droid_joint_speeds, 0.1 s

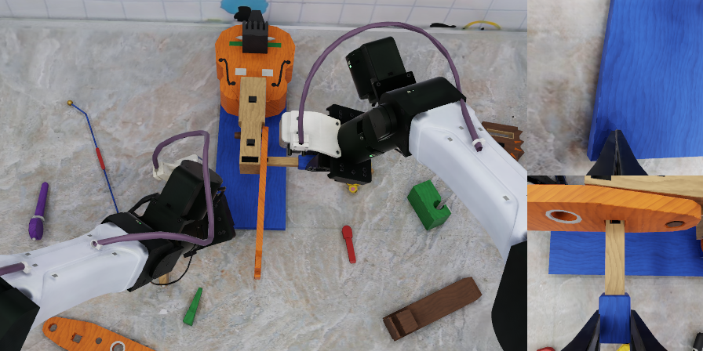R joints 21 115 95 -49 -25 -67, 409 -78 113, 16 49 -86, 98 -1 19, 19. L joints -36 104 53 -2 -2 -48, 356 63 25, 52 -31 -80, 12 -89 43, 0. Camera 1 8 841, 47 -2 -88, 1 -100 2

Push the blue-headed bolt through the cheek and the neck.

[0.10, 0.06, 0.09, 0.02, 0.03, 0.11, 1.00, 0.00, 0.00, 0.00, 0.02, 0.00, 0.00, 1.00]
